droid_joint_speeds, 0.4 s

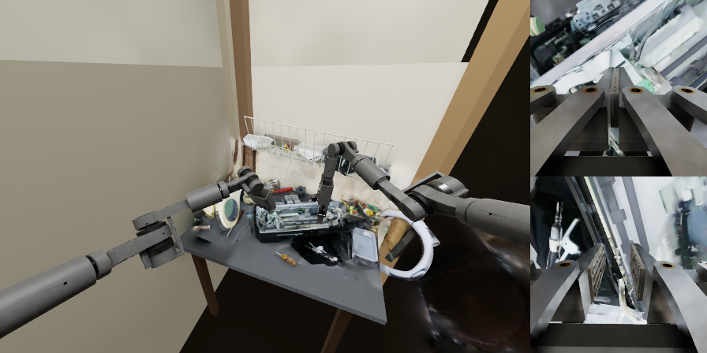R joints -27 80 81 -45 32 101 -57, 664 -243 109, 1 0 -100, 97 -26 1, 24. L joints 9 104 -45 -39 -44 67 -27, 701 -22 112, 41 -28 -87, -55 -84 1, 0. Torso joints 26. Base. Camera 53 -2 675, 87 1 -50, 0 -100 -1

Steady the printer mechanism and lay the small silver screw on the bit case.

[-0.01, 0.01, 0.00, 0.02, -0.01, -0.03, 0.00, 0.71, -0.01, 0.02, 0.01, 0.07, -0.01, -0.05, 0.02, 1.00, 0.000, 0.000, 0.000, 0.000]
